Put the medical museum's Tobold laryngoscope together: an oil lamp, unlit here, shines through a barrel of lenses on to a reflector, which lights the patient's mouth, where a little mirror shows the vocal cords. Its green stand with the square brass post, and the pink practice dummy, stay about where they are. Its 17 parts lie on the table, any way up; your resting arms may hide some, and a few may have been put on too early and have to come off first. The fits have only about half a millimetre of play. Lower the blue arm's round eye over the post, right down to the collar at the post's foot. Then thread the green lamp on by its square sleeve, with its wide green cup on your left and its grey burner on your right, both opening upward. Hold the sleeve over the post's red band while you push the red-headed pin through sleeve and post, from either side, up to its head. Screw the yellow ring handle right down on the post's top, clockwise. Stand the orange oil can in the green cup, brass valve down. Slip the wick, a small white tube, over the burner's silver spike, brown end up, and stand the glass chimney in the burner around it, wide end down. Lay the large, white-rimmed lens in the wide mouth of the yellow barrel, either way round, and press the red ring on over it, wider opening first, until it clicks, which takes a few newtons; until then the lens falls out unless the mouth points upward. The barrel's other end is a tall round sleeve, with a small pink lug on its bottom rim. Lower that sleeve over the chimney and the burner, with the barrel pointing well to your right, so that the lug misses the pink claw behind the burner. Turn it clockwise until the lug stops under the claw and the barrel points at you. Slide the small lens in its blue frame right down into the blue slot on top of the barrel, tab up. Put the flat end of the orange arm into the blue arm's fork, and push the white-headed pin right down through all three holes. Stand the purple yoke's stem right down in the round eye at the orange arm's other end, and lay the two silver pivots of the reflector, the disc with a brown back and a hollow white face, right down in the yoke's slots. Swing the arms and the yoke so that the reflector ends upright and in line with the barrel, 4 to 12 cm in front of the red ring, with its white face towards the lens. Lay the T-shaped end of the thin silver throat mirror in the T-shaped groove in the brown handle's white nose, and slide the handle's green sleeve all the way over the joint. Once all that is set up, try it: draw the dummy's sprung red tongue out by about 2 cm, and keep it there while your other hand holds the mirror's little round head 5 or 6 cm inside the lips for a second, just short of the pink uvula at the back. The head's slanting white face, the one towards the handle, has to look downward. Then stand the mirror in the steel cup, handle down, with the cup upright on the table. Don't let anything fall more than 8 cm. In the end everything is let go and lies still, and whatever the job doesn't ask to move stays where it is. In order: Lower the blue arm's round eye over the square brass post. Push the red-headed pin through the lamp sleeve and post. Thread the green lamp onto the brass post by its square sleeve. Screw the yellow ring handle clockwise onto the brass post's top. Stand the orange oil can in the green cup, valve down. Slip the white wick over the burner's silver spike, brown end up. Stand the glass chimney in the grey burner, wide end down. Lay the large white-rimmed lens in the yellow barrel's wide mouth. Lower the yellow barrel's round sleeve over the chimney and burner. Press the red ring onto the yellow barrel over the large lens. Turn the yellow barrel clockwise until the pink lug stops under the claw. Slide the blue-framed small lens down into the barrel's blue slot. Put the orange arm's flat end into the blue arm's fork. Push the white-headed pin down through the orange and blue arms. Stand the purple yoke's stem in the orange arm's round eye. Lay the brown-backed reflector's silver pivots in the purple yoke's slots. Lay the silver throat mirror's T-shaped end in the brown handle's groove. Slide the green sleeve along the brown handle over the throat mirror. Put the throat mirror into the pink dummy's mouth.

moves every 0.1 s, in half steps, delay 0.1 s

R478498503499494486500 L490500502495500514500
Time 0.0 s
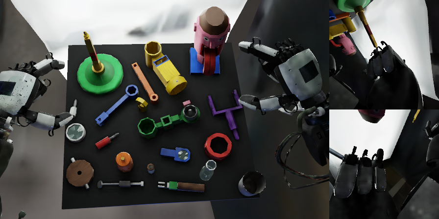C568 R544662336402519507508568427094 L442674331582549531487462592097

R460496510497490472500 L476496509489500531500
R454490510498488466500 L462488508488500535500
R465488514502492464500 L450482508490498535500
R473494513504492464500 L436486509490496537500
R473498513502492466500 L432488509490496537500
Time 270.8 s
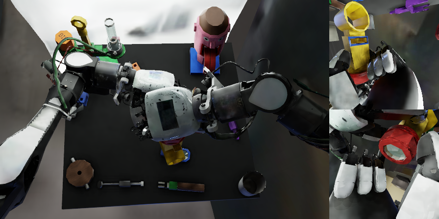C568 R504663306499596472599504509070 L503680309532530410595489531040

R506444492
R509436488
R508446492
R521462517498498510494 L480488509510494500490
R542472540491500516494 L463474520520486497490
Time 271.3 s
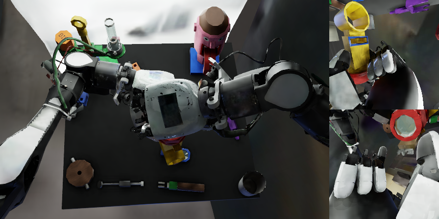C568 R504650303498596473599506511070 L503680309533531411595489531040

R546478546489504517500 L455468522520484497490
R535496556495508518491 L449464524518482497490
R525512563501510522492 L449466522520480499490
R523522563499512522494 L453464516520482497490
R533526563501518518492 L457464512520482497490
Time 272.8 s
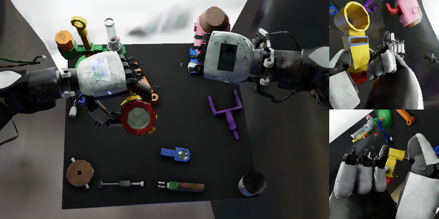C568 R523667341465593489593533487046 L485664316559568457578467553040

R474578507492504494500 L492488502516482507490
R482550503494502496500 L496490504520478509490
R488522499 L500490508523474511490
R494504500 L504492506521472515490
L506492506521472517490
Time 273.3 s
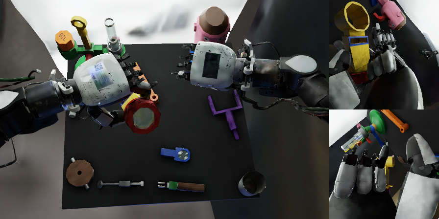C568 R519679342467594486594530484043 L485662318557580481571463560040

L508490506519474519490
L508488504515474519490
L508482504515474521490
L508478498511474524490
L502466498509478528490
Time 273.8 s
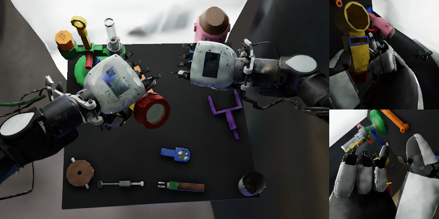C568 R519679342467593486594530484043 L486660320543590506562466570040

L498456500507480530490
L500444498497486524490
L489432517501492530490
L501452512499496514490
L499458530501500514490
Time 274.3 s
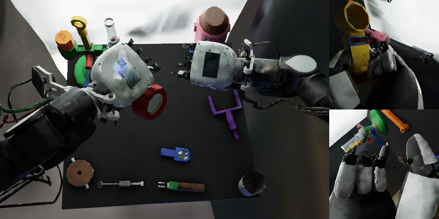C568 R519679342467593486594530484043 L482649321518597514560478577040

L488456547503504524490
L490454548503504520490
L501460556503506518490
L503468564503510524490
L505468566503510522490
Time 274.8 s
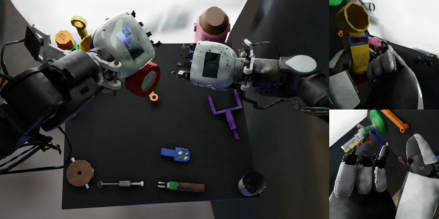C568 R519679342467593486594530484043 L479642330503599515565487575040

L511472564503510520490
L515478557503510518490
L516484549501508516490
L514486541501506514490
L511488530502506510490
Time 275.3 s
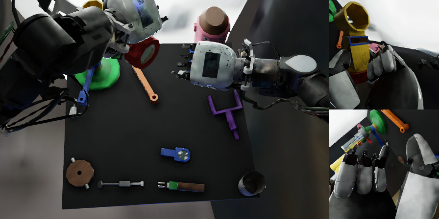C568 R519679342467593486594530484043 L480637345486598516573499568040

L511496524502504508490
L509504520502504508490
L507508518502504508490
L505506516502502506490
L503504516502502506490
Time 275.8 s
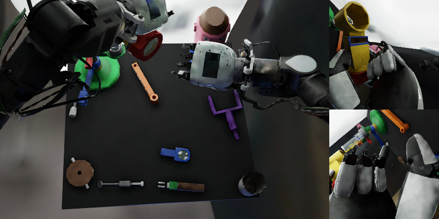C568 R519679342467593486594530484043 L482638350481597517575503566040

L503504516504504506490
L505504514504502504490
L502502510
L500498506
L498496504
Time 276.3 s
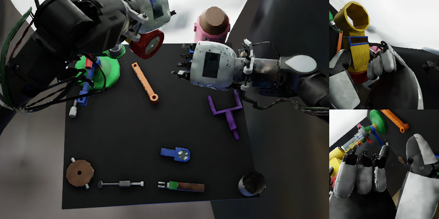C568 R519679342467593486594530484043 L482639352479596518576504565040

L498496504
L498496504
L498496504
L500496504
hold
hold
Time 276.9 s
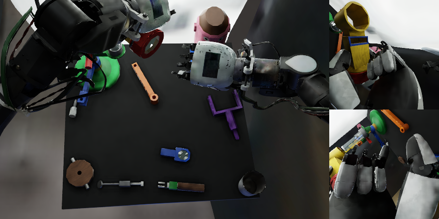C568 R519679342467593486594530484043 L482639353479596519576504565040

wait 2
L500512500
L502526498500502502490
L500544498
L498554496
L494562498
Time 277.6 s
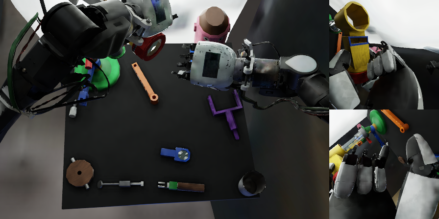C568 R519679342467593486594530484042 L483642353478596520577504564040

L494566498
L494544498
L494538498
L496536500
L496534498
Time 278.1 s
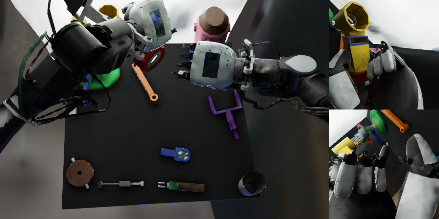C568 R519679342467593486594530484042 L483655353478595520577504564040

L494532496
L496526500
L496526498
L496516498
L496514498
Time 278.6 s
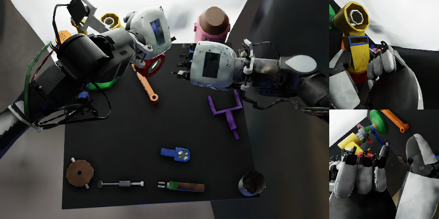C568 R519679342467593486594530484042 L483661353478596520577505564040

L496514500
L496518498
L496520498
L496518498
L496512498
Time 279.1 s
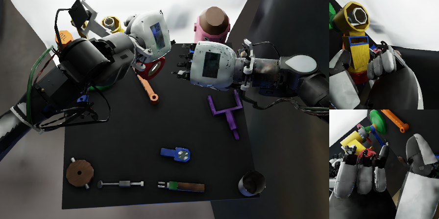C568 R519679342467593486594530484042 L483664353478596520577505564040

L496506498
L496502498
L496502498
hold
hold
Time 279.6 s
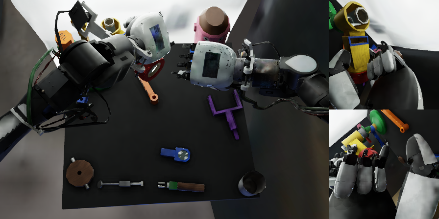C568 R519679342467593486594530484042 L483665353478596519577505564040

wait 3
L502502502
L504504504
L502510502
L500514500
L502514500
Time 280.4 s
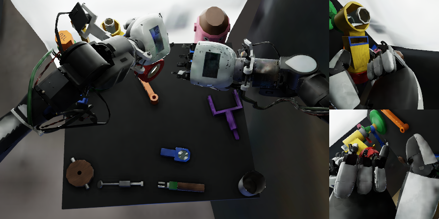C568 R519679342467593486594530484042 L482666353478596519577505564040

L502514500
L502508502
hold
hold
hold
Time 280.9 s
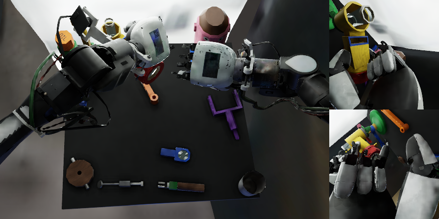C568 R519679342467593486594530484042 L482669353478596519577505564040

L502506500
L502512500
L502516500
L504514500
L502508500
hold
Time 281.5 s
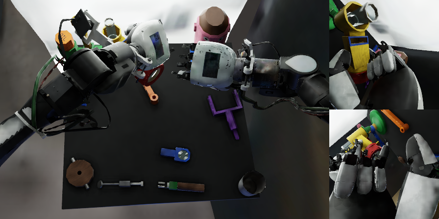C568 R519679342467593486594530484042 L482671353478596519577505564040

hold
hold
L502500500498500498523
L502500500500500498523
L502500500500498498518
L500502500498500502510
